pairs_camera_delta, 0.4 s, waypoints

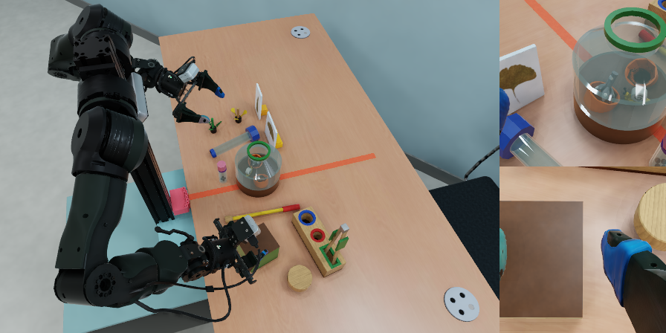R 18 181 826, 70 -2 71, 51 71 -49, 44. L -100 -165 971, 89 45 6, -35 77 -53, 92. Camera 922, 0 -57 -82

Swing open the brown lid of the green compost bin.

R: position x=-54 y=-10 z=+39 rotation rx=+7.5 ry=+10.5 rz=-7.5 grip=-1
